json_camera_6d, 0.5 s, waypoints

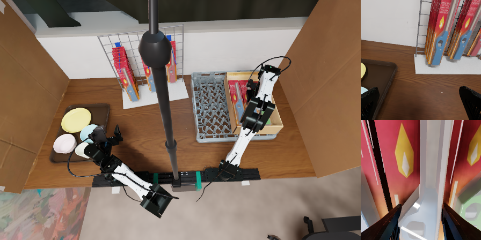R 415 -96 994, 1 50 87, 100 0 -1, 44. L -365 43 872, -10 -79 60, 99 -16 -6, 91. Camera 976, -1 -49 -87
{"right": {"position": [0.415, -0.096, 0.994], "rotation": [0.002, -0.868, 0.497, 1.000, -0.002, -0.007], "gripper": 0.044}, "left": {"position": [-0.365, 0.043, 0.872], "rotation": [-0.143, -0.589, -0.795, 0.985, -0.163, -0.057], "gripper": 0.091}}

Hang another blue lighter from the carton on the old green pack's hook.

{"right": {"position": [0.415, -0.096, 0.994], "rotation": [-0.002, -0.873, 0.488, 1.000, -0.004, -0.004], "gripper": 0.000}, "left": {"position": [-0.365, 0.043, 0.873], "rotation": [-0.142, -0.594, -0.792, 0.985, -0.163, -0.055], "gripper": 0.091}}
